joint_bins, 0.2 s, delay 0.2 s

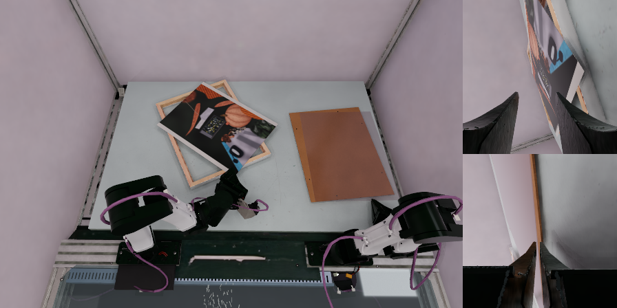R joints -86 98 7 39 -62 39, 173 -470 21, 90 -23 -38, -38 6 -92, 3. L joints -67 98 21 55 -34 81, 249 36 91, 81 -49 -31, -23 22 -95, 39. Camera -167 14 959, 50 3 -87, 1 -100 -2

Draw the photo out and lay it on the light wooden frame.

128 127 129 126 128 128 0 128 128 128 127 127 127 124
